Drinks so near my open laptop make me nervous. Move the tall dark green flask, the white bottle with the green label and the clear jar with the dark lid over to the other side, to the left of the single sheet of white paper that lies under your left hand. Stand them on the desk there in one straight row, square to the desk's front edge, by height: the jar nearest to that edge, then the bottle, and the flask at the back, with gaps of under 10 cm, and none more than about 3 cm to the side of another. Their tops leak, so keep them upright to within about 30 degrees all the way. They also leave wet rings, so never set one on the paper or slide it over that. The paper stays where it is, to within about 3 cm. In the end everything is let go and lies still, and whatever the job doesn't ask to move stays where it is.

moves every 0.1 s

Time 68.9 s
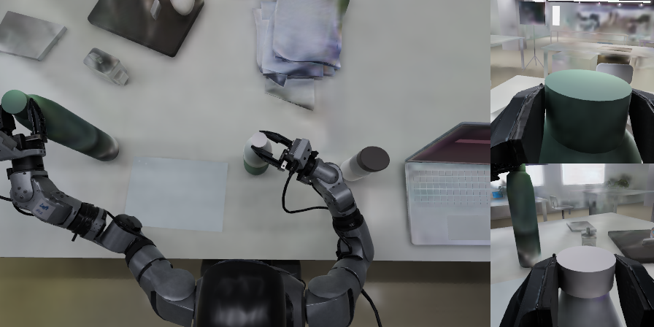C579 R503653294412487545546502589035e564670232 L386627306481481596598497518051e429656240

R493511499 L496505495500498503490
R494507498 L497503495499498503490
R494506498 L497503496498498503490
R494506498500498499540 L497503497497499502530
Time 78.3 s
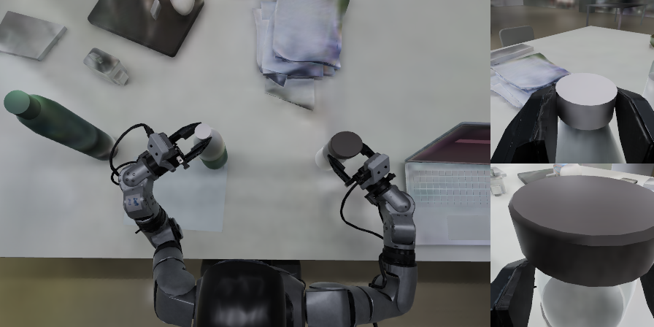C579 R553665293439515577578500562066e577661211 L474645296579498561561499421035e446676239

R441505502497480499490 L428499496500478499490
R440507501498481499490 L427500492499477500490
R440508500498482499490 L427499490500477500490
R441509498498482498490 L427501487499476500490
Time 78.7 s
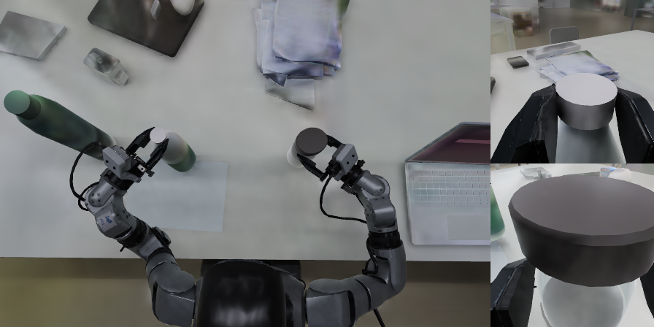C579 R532665295423515561562501578066e575662220 L450645294560497580580498440035e439676233

R441508498498483498490 L426502486499476501490
R442510496498484498490 L425502484499475501490
R442511495498486498490 L425502482499475501490
R450516495498489498490 L426502479498475501490
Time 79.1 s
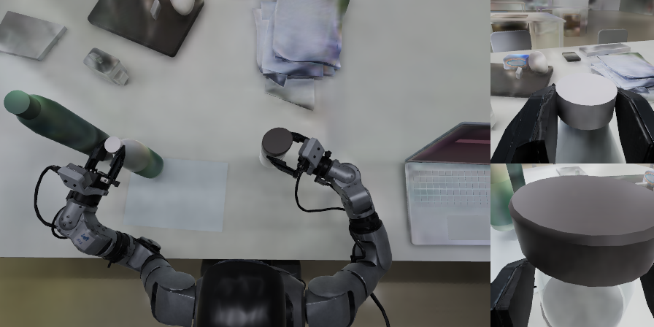C579 R512666294413515546547502588066e570665229 L425645289536496593593498464035e434675226

R456519496499491498490 L426502477498475501490
R470524497500494498490 L427503475498476501490
R480526498501496498490 L428504473498476501490
R488524498501497498490 L436506475498478502490
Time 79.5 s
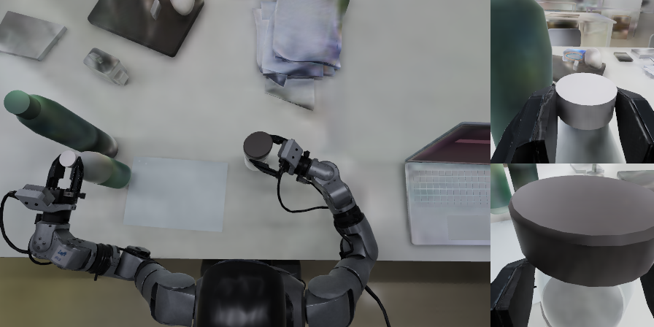C579 R503674294410516541542502591066e565669232 L401646282509497600600497491035e430673222

R492522498500498498490 L444507476498481502490
R494519497 L458511481498485502490
R494516497 L467513484498488503490
R494512497 L480515490498493503490
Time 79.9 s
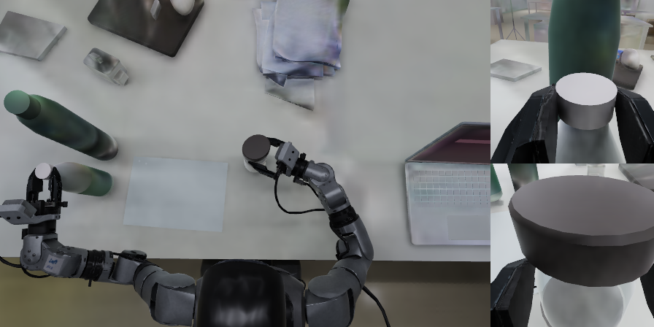C579 R503680294411517542543502590066e563671232 L387650277493496600600496507035e429672220

R494509497 L487517493497496502490
R494506496 L494513496497498502490
R494505496 L496509496497498503490
R494505496 L497507497496499503490
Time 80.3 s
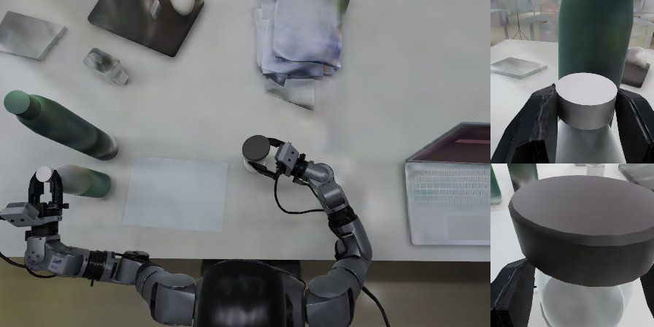C579 R503680294411517542542501591066e563671232 L386653276491495599600498508035e430673219

R494505496 L497508497496499501490
R494505496500498499515 L497508497495499500540
R494505496499498499515 L497507497495498500540
R496505497499498499512 L497507497495499500539
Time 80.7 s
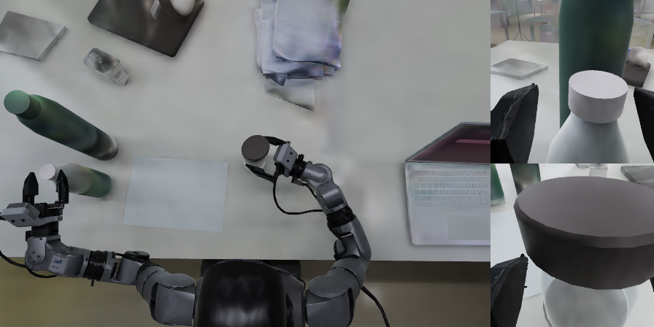C579 R502681294410516540541501591078e562671232 L386654276491494599600498509068e431674219

R498504498 L497507497496499500518
R499502499 L497506497496499500505
L498503498497499501500
L499502499
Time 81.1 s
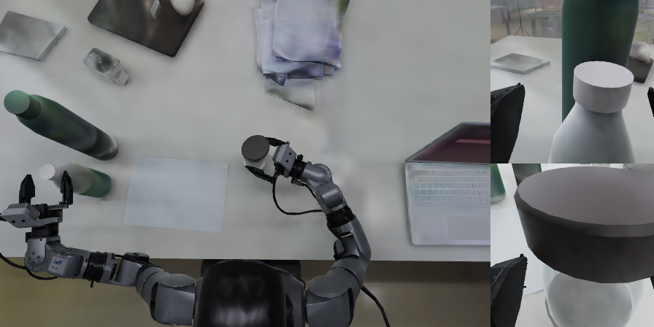C579 R501682293410517540541502591079e562672232 L385655275490497599600498510079e430674218

hold
hold
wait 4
R504500499 L502500495
R507500497 L504499490
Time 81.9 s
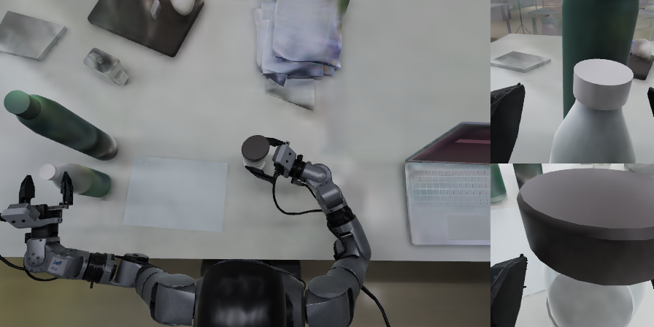C579 R501681293410517539540501592079e563671231 L385655275490499600600500510079e430674217

R515499494 L509498476
R523498492 L513497466500501499500
R531495489 L523496467499503499500
R535493486 L530496474498505499500
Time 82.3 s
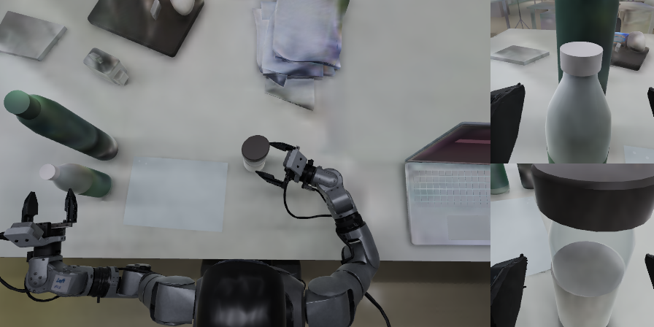C579 R510682289410519539540501592079e567670227 L391655265492502600600500508079e432676211

R538492485 L545503490495510498500
R538492485 L556507502492514498500
R534492488 L566513516491519499500e511507487
R530493490 L571516523490522500500e508505491
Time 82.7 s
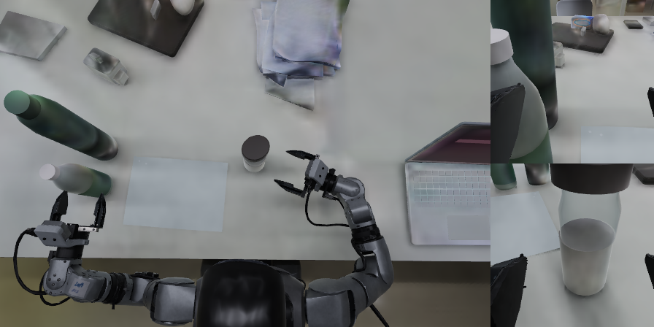C579 R521681283409518538539501592079e572667220 L410658265509512599600501491079e436679207

R523495494 L572517528491526500500
R518497496 L571517529492527500500
R512498498 L568518528493528500500
R509499500 L568518527495528500500
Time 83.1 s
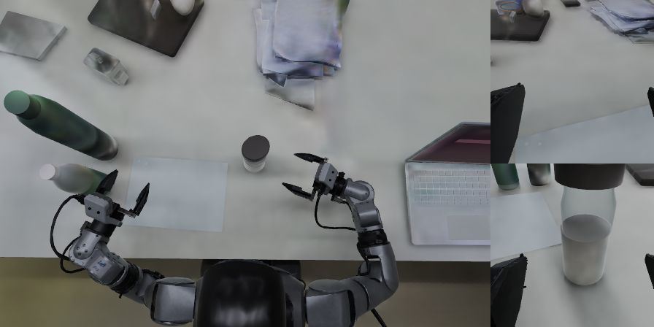C579 R525680282409517538539501592079e573666217 L435663275540522589591500459079e437680209

R506499501 L567518524497529499500
R506500501 L567516522499530499500
R505500501 L566516519499530498500
R505500501 L565516518500531498500
